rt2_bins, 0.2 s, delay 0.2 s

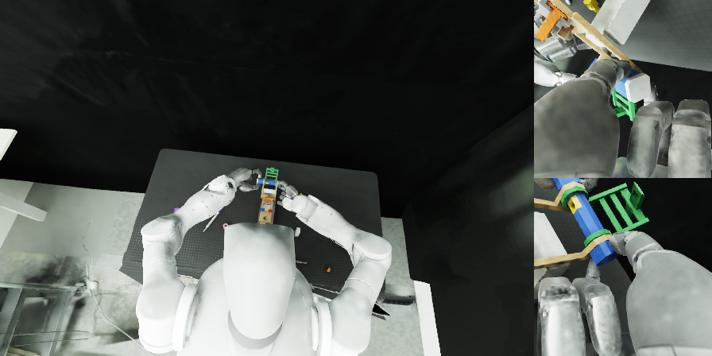R 557 -46 118, 63 77 -4, 8 -1 100, 21, tips -41 -82 194, -39 -112 195, -21 -77 97, -3 -80 91, 17 -87 79. L 561 50 113, 7 -67 -74, 100 7 3, 22, tips -43 86 193, -42 117 195, -20 80 100, 0 82 92, 19 85 84. Camera 52 -12 1242, 43 2 -90, 10 -99 2

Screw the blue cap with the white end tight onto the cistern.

0 127 129 129 127 127 128 135 125 134 131 127 125 129 128 128 128 128 128 128 128 128 128 128 128 128 127 128 128 135 126 123 130 127 131 129 128 128 128 128 128 128 128 128 128
